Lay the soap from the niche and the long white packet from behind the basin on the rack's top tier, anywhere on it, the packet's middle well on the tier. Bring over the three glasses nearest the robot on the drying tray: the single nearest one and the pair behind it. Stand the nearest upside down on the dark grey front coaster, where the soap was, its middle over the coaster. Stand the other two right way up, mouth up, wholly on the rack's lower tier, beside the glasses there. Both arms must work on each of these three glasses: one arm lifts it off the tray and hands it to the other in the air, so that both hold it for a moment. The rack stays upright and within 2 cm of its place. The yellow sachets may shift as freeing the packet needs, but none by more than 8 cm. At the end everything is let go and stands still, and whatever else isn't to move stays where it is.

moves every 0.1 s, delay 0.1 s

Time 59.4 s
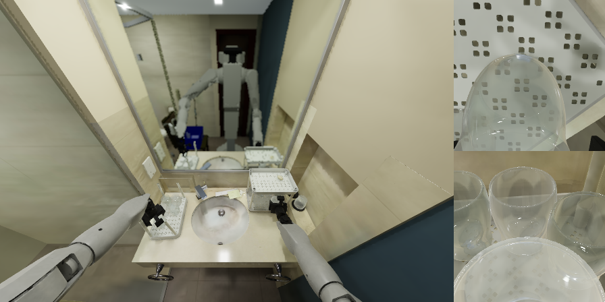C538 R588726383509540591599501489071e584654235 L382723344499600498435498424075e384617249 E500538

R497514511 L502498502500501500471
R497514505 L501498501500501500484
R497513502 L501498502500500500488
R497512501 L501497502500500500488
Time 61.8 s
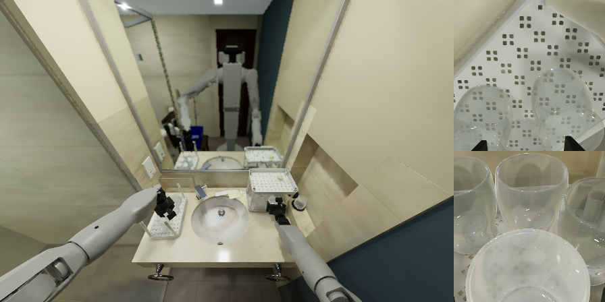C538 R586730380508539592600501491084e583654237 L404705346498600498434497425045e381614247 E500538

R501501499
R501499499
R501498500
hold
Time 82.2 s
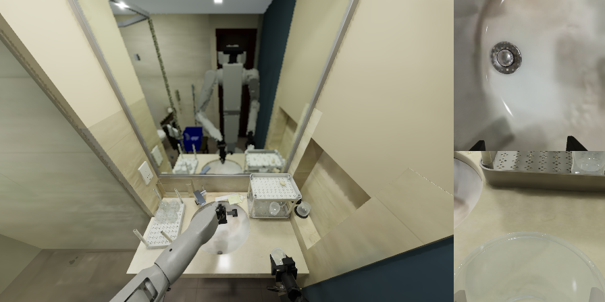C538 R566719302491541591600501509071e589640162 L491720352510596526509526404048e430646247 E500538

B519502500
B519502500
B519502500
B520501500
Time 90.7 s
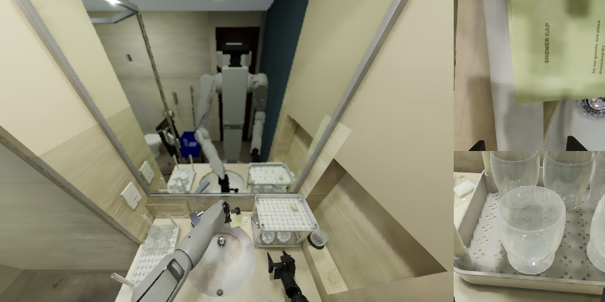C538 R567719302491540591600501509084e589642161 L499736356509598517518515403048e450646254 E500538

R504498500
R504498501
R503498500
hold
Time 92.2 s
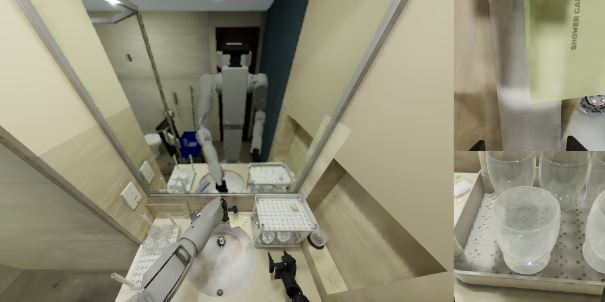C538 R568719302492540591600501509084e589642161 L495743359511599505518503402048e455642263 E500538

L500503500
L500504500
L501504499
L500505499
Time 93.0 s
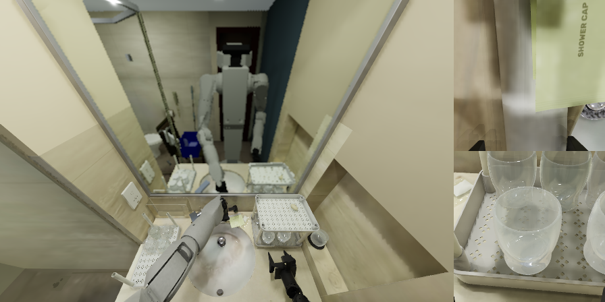C538 R568719302492540591600500509084e589642161 L496743360513599504518502402048e457641265 E500538

L498497499
L500498499
hold
hold
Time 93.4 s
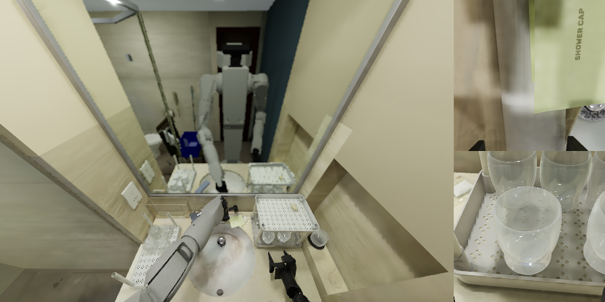C538 R568719302492540591600500509084e589642161 L497742360513599504517502402048e457642265 E500538

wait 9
L500499499
L500498497
L499499497501500501500
L497501496
L497504495
L499505496
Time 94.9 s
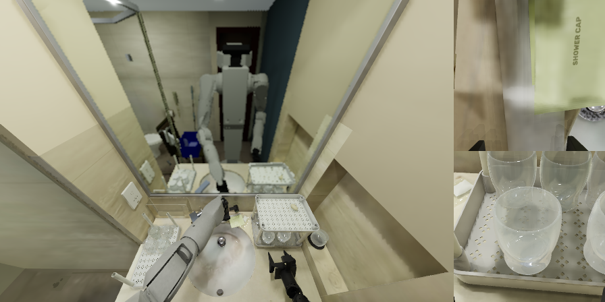C538 R568719302492540591600500509084e589642161 L497741359513599506517504402048e456642264 E500538

L500505498
L500504499
L499503500
L499501502
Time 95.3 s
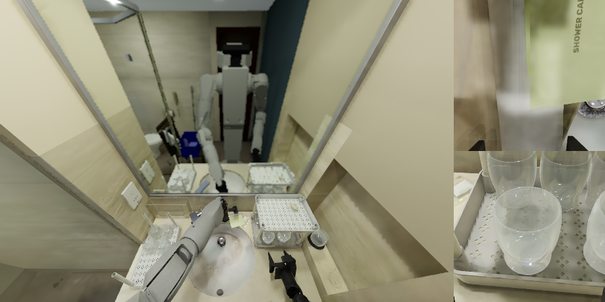C538 R568719302492540591600500509084e589642161 L495744359511599505518503402048e456642264 E500538

L501501501
L501500503500500499500
L501500502
L500501500
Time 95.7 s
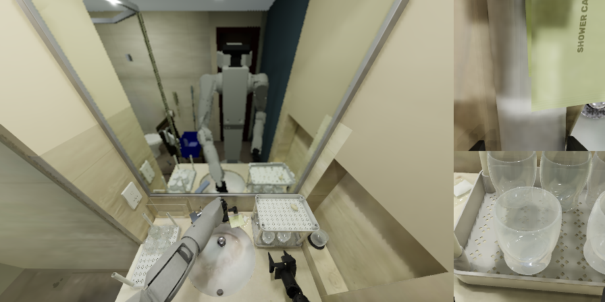C538 R568719302492540591600500509084e589642161 L495745359511599505518503402048e457642264 E500538

L500501499500500499495
L500501499500500499495
L500501499499500500476
L500500499499500500480
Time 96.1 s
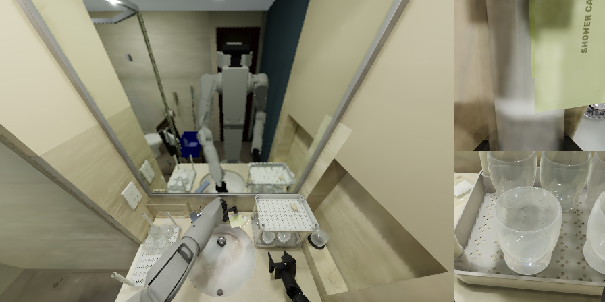C538 R568719302492540591600500509084e589642161 L495745359512599506518504402039e457642265 E500538

L500500499500500500489
L499500499500500500492
L499500499500500500492
L500499500500500500493
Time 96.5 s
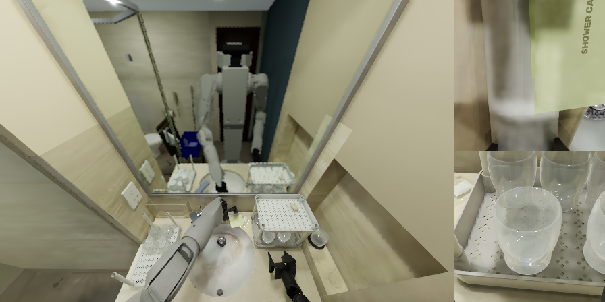C538 R568719302492540591600500509084e589642161 L495745359512599506518504402031e457642264 E500538

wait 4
L497499503504504501490
L495499506508508501490
L496498508510510501490
L496498508509509501490
L495499507508507502490
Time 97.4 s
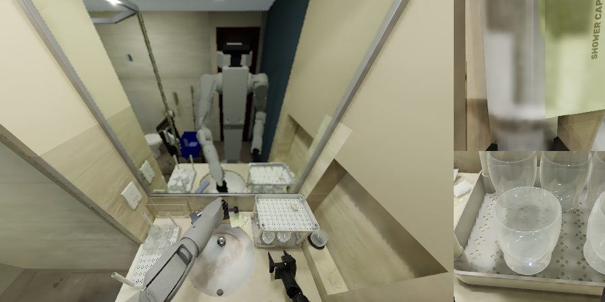C538 R568719302492540591600500509084e589642161 L496744363513598516506516401031e455642263 E500538

L497498507508506501490
L500497505511504501490
L499498503514503501490
L498499500513501500490
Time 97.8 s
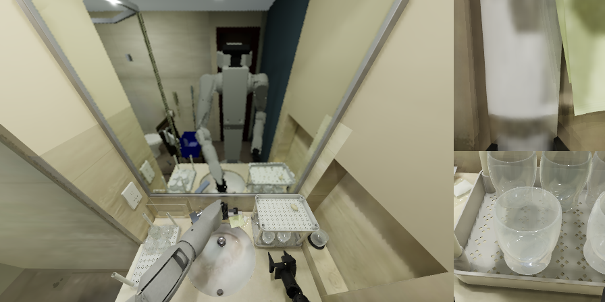C538 R568719302492540591600500509084e589642161 L496742367513594532499532405031e452644259 E500538

L497501497511500500490
L496500497511500501490
L497499498512500501490
L498499499512499500490
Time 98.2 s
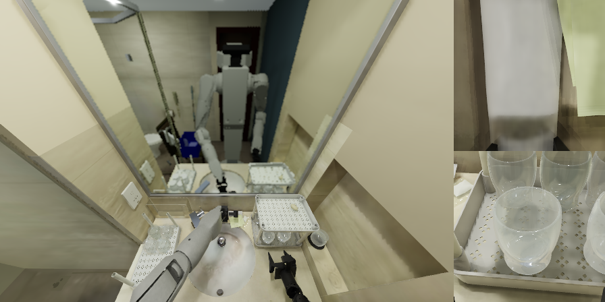C538 R568719302492540591600500509084e589642161 L496742367514588545499546411031e449647253 E500538

L497500498512499500490
L498500498513500500490
L498499498513500500490
L498498497512500500490
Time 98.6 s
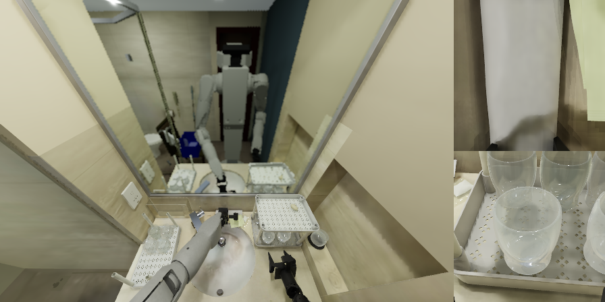C538 R568719302492540591600500509084e589642161 L496741368513576564499564423031e448649246 E500538

L499497497512500500490
L499491497507500500490
L498486496
L497476499
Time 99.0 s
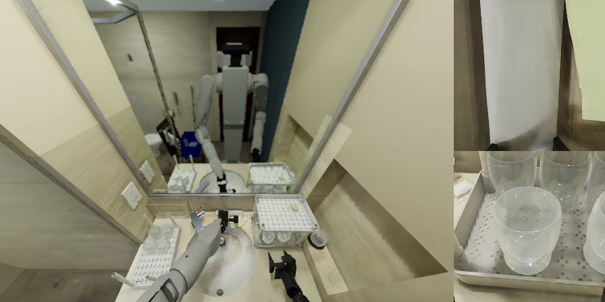C538 R568719302492540591600500509084e589642161 L497740367514569571499572430031e446650242 E500538

L495472499
L495481501
L496492501
L497500500
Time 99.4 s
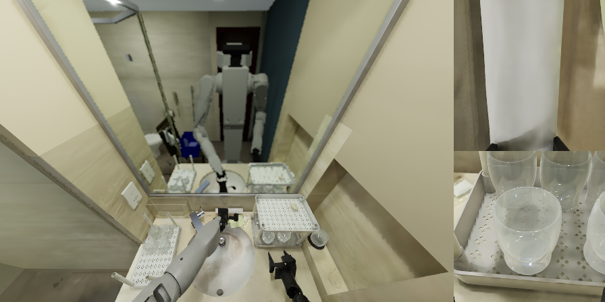C538 R568719302492540591600500509084e589642161 L496731367514568572500573431031e441650240 E500538

L498499500
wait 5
L501479491497504501490
L501458483494509502490
L499440486495512502490
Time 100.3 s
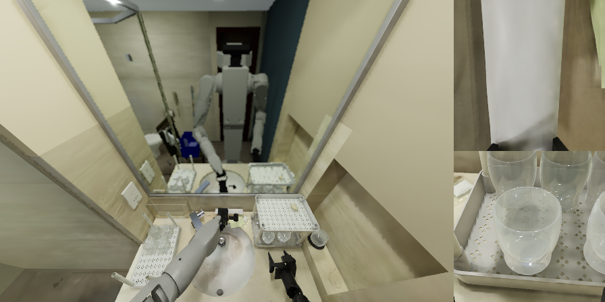C538 R568719302492540591600500509084e589642161 L498725362518573566494568427030e436649239 E500538

L494439490495512503490
L497440489495512503490
L503437490495512502490
L506438488495512502490
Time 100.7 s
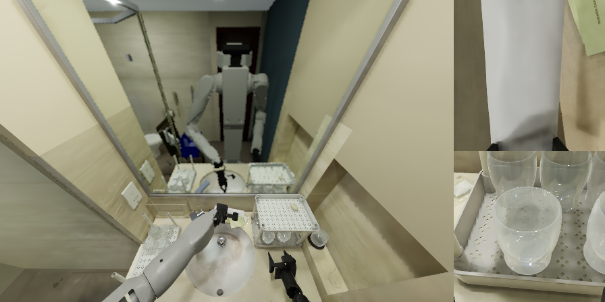C538 R568719302492540591600500509084e589642161 L496707356523580556481560422030e422644239 E500538

L506440488494512502490
L508442488494512502490
L509442490495511502490
L517449490495510501490
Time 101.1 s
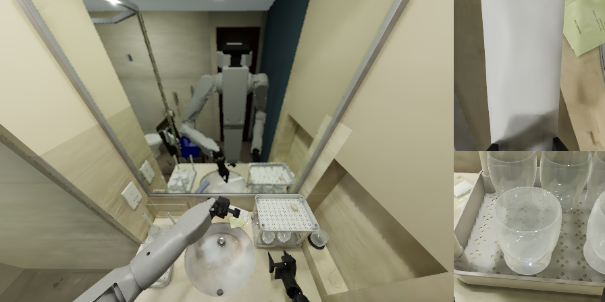C538 R568719302492540591600500509084e589642161 L500683349529586541465550420030e413638246 E500538

L526455491496509501490
L533467493497506501490e517500519
L538474495498504500490e524503518
L533482497499503499490
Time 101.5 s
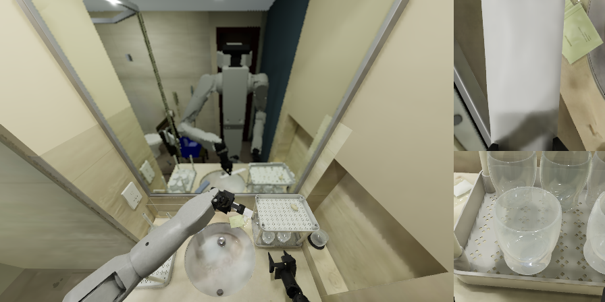C538 R568719302492540591600500509084e589642161 L507672346529589534458544421030e414635252 E500538

L532490497499502500490
L534493500
L537493501499500500490
L539494500
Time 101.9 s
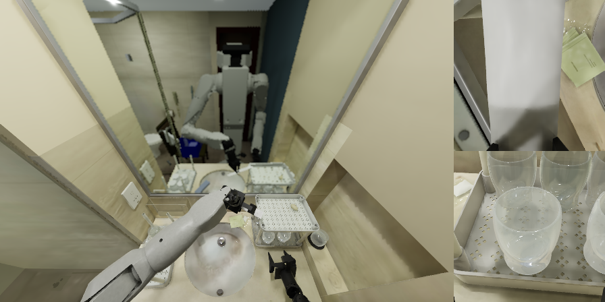C538 R568719302492540591600500509084e589642161 L520669345529590532456542421030e423637257 E500538

L542493499499501499490
L541493500
L525494501
L526494500499500500490
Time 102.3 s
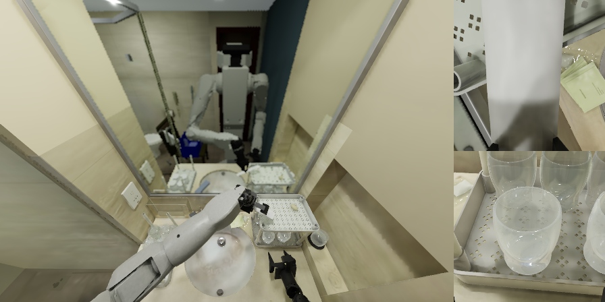C538 R568719302492540591600500509084e589642161 L536668343531590530455541421030e435639263 E500538

L531496499
L537496501499500501490
L529494499
L530492498
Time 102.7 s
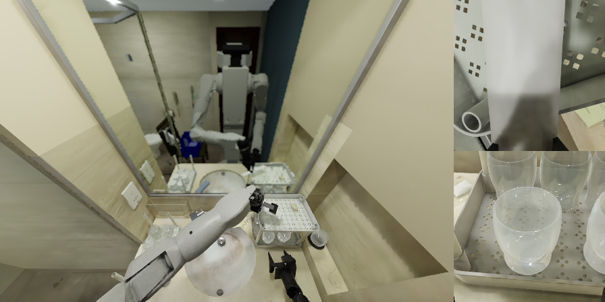C538 R568719302492540591600500509084e589642161 L547668343529592528455539420030e444639266 E500538

L532495499499500500490
L537495500
L525495501
L528500497497501500490
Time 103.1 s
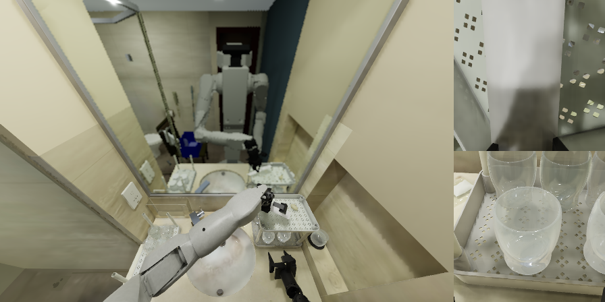C538 R568719302492540591600500509084e589642161 L558667343528592527455538419030e453638269 E500538

L529508498494500502490
L521521500491500505490
L511529499488500506490
L507521499491501504490
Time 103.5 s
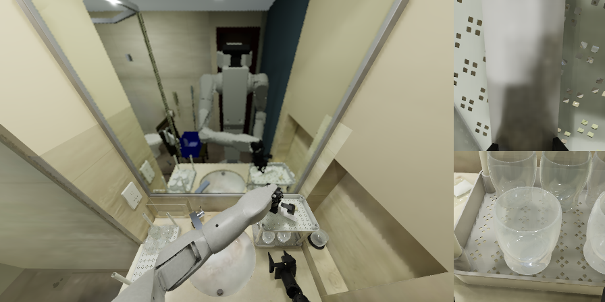C538 R568719302492540591600500509084e589642161 L564676342522596516454525415030e462637272 E500538

L503514501496501502490
L503510500498501501490
L502510499
L502511498
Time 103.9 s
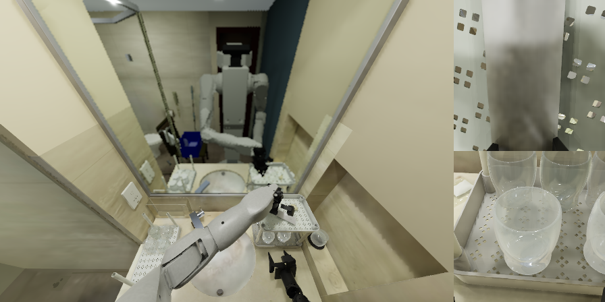C538 R568719302492540591600500509084e589642161 L564681342519597512453520414030e466637272 E500538

L503506497
L503501498
L502499499500500499528
L502499499500500499528
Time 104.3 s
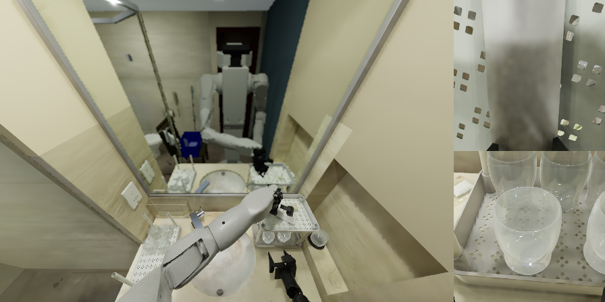C538 R568719302492540591600500509084e589642161 L564682342519597512453520414033e466637272 E500538

L502500499500500499519
L501499499
hold
hold
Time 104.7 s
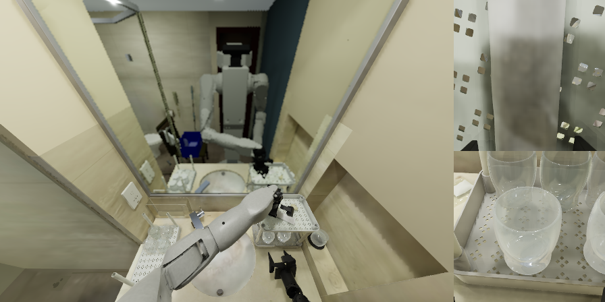C538 R568719302492540591600500509084e589642161 L565683342520597513453521414056e466637272 E500538

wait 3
L497488499503500499500
L494477499506500498500
L493469494509500496534
L488470493510499496534
L483475484511499495521
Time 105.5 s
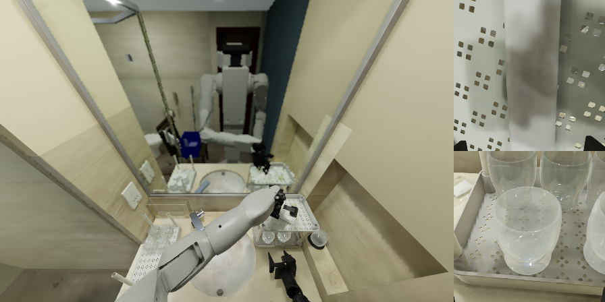C538 R568719302492540591600500509084e589642161 L566673339525595520453530417078e462638270 E500538

L481476477512499494500
L479477471512500493500
L478479469512500493500
L484488481508499496500
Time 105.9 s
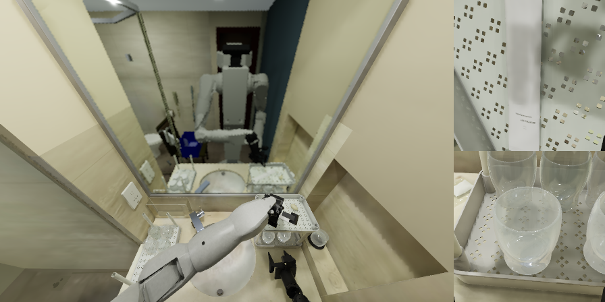C538 R568719302492540591600500509084e589642161 L560663331534587536457549424089e449642263 E500538

L491497492
L496501502
L500495504
L500495504
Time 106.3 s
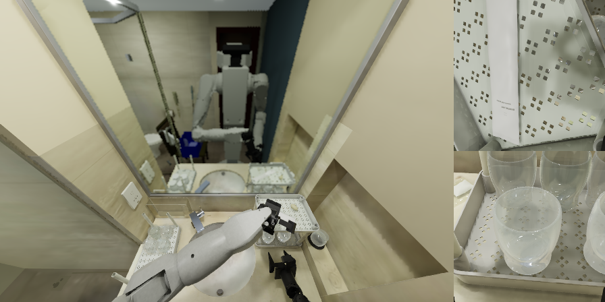C538 R568719302492540591600500509084e589642161 L556663326535585539458551425089e443644257 E500538

L500495503
L500496502
L500498501
hold
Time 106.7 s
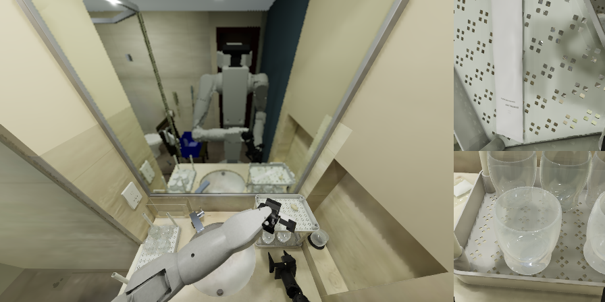C538 R568719302492540591600500509084e589642161 L556663326535585540458552425089e443644258 E500538

hold
hold
hold
hold
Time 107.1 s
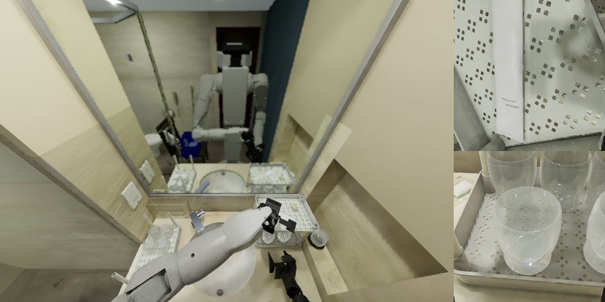C538 R568719302492540591600500509084e589642161 L556663326535585540459552425089e443644258 E500538

hold
hold
hold
hold
